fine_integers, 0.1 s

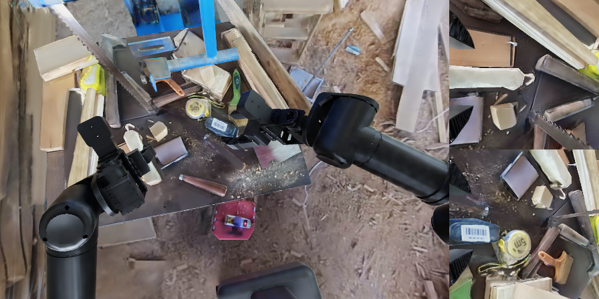R 629 55 89, 38 59 -71, 84 -55 0, 67. L 597 324 114, 48 14 -87, 29 -96 0, 69. Camera 391 121 755, 26 -6 -96, -22 -98 0
62874,5480,8859,-22989,-12449,-9397,6671,59688,32372,11354,-29337,-4276,-7815,6925

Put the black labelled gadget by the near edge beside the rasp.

63718,4620,8743,-23067,-12231,-9494,6757,59687,32379,11358,-29330,-4267,-7818,7002
